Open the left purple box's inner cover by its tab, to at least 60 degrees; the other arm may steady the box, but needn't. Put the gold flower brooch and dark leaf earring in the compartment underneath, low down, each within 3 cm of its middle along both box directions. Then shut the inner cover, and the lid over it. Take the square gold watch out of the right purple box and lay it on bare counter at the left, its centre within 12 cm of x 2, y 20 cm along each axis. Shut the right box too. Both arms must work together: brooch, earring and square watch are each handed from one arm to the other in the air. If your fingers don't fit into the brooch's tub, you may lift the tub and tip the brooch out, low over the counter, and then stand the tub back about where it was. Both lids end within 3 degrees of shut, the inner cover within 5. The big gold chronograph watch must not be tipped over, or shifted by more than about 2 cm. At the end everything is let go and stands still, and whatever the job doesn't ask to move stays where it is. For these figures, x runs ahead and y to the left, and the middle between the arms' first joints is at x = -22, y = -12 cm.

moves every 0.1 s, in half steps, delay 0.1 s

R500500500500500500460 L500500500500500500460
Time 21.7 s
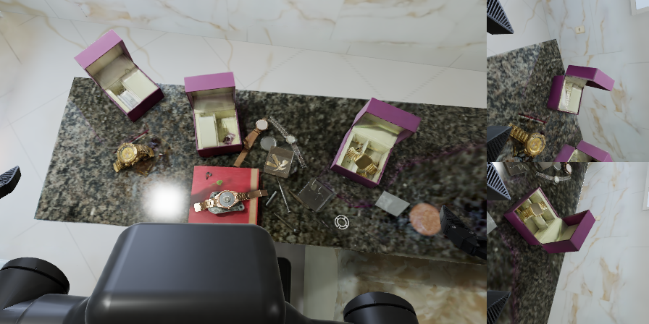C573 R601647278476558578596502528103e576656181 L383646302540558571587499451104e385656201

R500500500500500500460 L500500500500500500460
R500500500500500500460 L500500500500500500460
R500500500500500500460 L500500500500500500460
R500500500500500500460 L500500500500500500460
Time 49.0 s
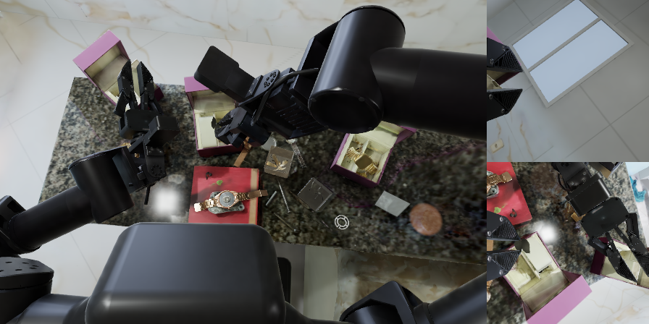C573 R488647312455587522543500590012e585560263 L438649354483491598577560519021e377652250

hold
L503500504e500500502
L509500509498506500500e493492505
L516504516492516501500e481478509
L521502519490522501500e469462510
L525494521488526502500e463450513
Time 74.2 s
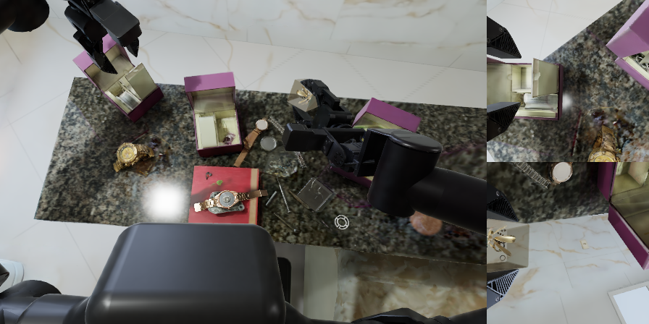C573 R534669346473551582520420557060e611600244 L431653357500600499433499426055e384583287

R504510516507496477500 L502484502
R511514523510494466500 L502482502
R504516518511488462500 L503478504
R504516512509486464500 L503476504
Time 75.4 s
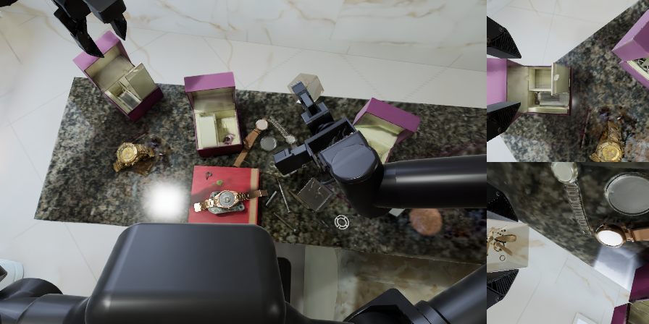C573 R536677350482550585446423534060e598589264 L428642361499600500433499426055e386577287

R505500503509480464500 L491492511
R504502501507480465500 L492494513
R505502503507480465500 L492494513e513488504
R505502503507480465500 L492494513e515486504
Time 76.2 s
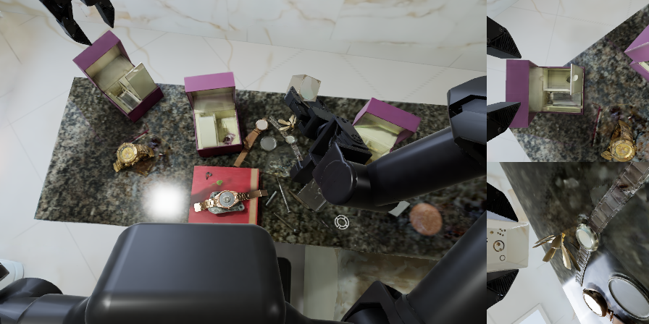C573 R536678350482550585411455508060e581574275 L423639365499600500433499426055e390576288

R503500504 L506502499
L506502499
L506502499
R500470500 L504480499
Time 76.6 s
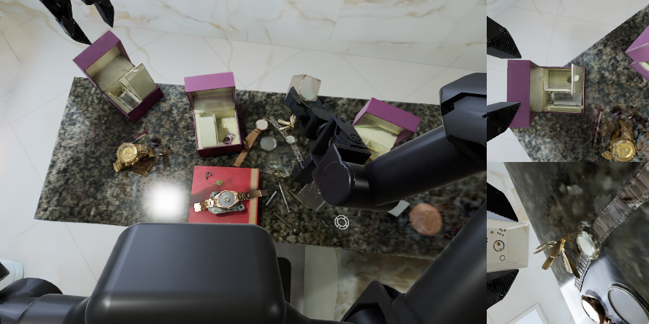C573 R537678351483550585410457507060e579573276 L423639366499600500433499426055e390576289

R500440500 L502456500
R501450504 L503464504
R503478506 L503484504e505484495
Le503488495
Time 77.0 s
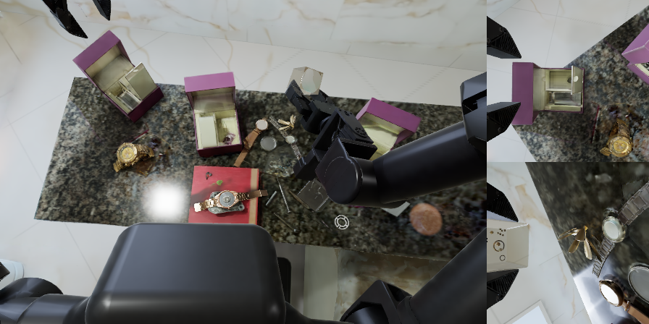C573 R536670351482550585410457506060e579567273 L423634365500600499433499426055e391574289

L496496503
hold
hold
hold
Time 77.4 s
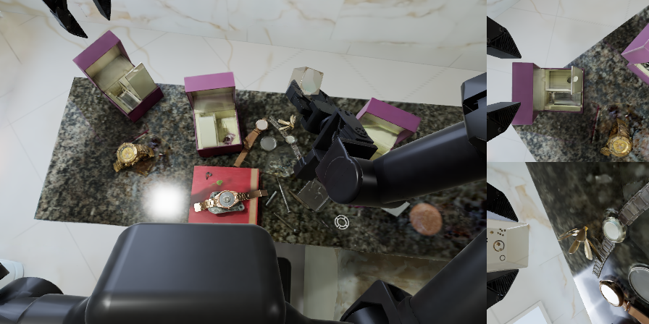C573 R537670351482550585410457506060e580568272 L423633366499600500433499426055e392573288

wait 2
R500498500496508515500
R500496500494516529500
R496490501495518535500
R494494499493518535500
R494492501493520535500
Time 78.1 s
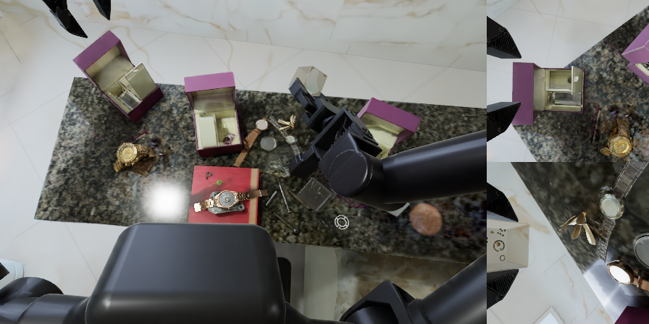C573 R537670351483550585421442518060e589572267 L423633366499600500433499426055e392573288

R494492501493520535500
R494492501495518535500
R496492501495518535500
R496494501493520535500
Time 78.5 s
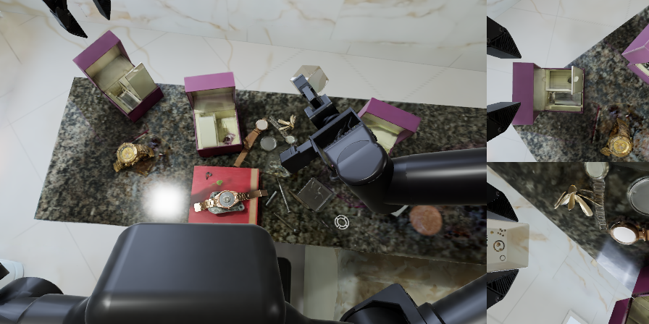C573 R537668351482550585441426532060e598580261 L423633366499600500433499426055e392573288

R494494501493520535500
R494492501495518535500
R496492501495520535500
R496492501493520535500
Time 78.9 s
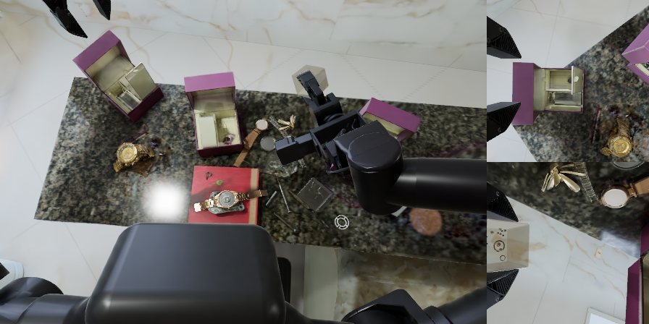C573 R537667351482551584467416543060e604588256 L423633366499600500433499426055e392573288

R494492499495518535500
R496492499495518535500
R497494494491516536500
R494492489491512536500
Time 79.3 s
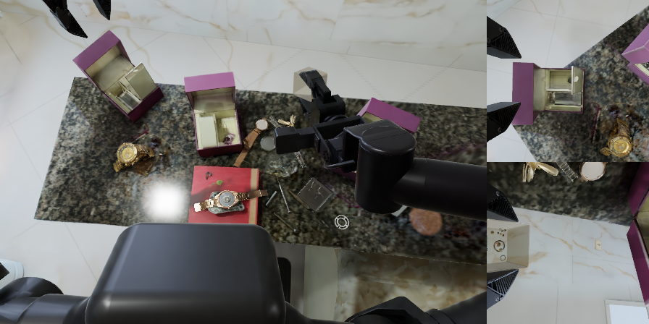C573 R536666349481551584496414551060e608595251 L423633366499600500433499426055e392573288

R493494481491508536500
R493498475489506536500
R495498475489506538500
R498496488493504521500
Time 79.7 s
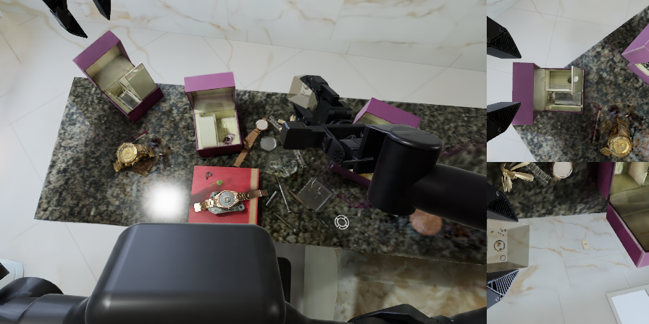C573 R533665345471551581521421558060e611598243 L423633366499600500433499426055e392573288

R502500488492502517500
R491498479491502525500
R498502482491504521500
R497504480490500517500
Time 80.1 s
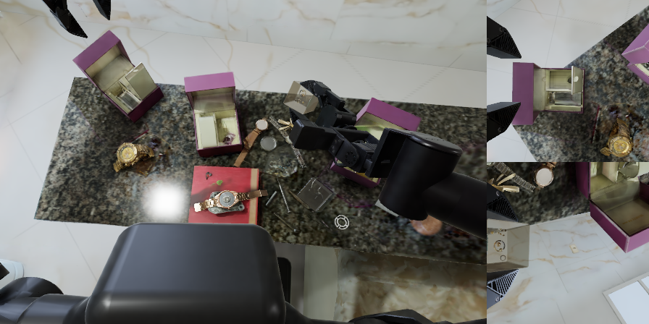C573 R532665341464551578535430562060e614600236 L423633366499600500433499426055e392573288

R493504477488496518500
R496506474486496518500
R497506480490498514500
R497506480490498514500
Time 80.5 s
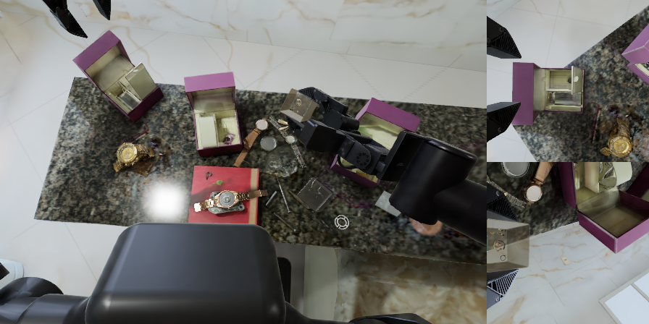C573 R530665336455552573541440569060e615601231 L423633366499600500433499426055e392573288

R493506475488496516500
R495506475488496516500
R495506478490496514500
R497508478490496514500
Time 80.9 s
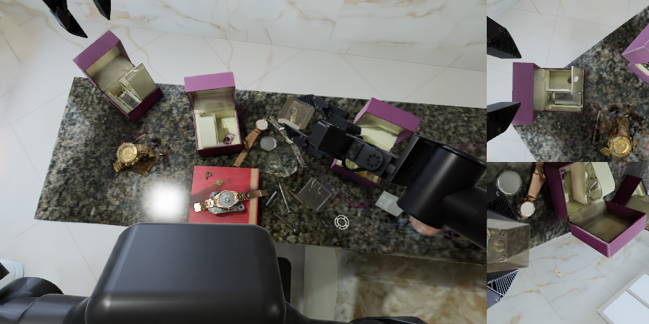C573 R528666331447552567545450574060e615602227 L423633366499600500433499426055e392573288

R495508476488496516500
R495508475486496518500
R495508478488496514500
R497512478489496510500
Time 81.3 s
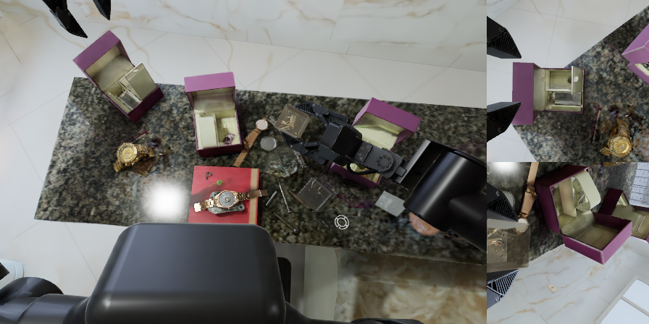C573 R526667326438551560547462580060e616603224 L423633366499600500433499426055e392573288

R493510475489494510500
R492512473487494510500
R495512475487492508500
R495510478489494508500
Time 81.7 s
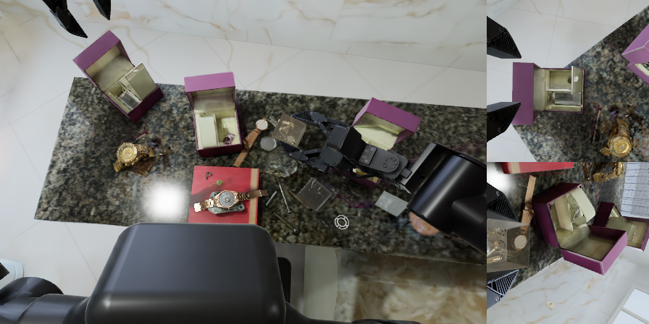C573 R524668320432551552545473585060e616603222 L423633366499600500433499426055e392573288

R495510480491494507500
R493512475489492506500
R495514475487492506500
R493512475487492506500
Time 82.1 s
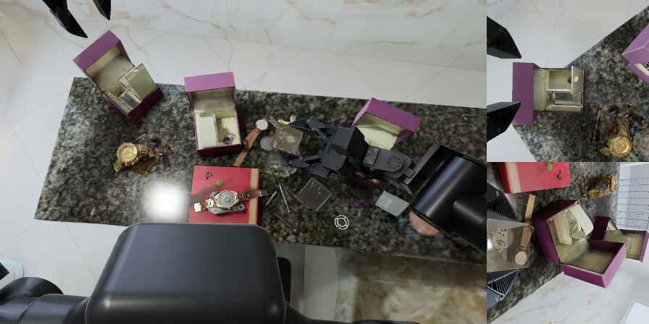C573 R522670315426551544541482589060e616604222 L423633366499600500433499426055e392573288

R493512477489492506500
R491512477491492505500
R493516477489492506500
R493518475487492508500
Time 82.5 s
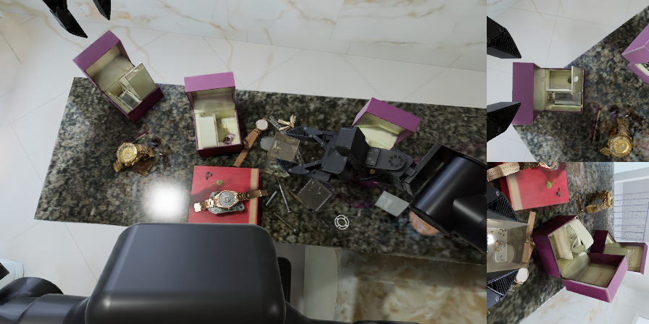C573 R520672310422551536536491593060e616604223 L423633366499600500433499426055e392573288

R493516475489492508500
R493514479490492503500
R496518488494496501500
R497524496
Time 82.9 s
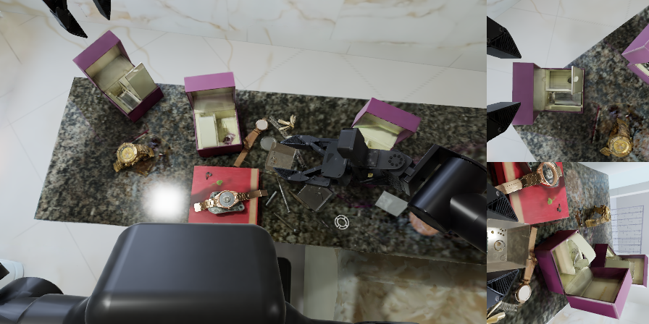C573 R519674306418550528531499595060e616604224 L423633366499600500433499426055e392573288

R499530496
R499530496
R502518498498500500519
R500508498498498500519
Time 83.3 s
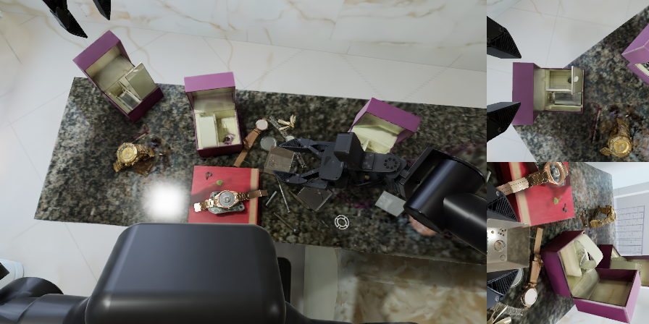C573 R519679305418550527531499595061e615605226 L423633366499600500433499426055e392573288

R500502500500498500515
R500502500500500500506
hold
hold
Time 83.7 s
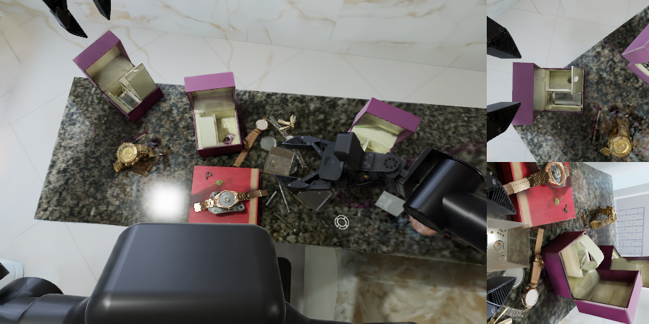C573 R518679305418550527531500595077e615605226 L423633366499600500433499426055e392573288

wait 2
R506472499
R512440496
R508414503502500502494
R505408505502500502494
R503440506504500499488
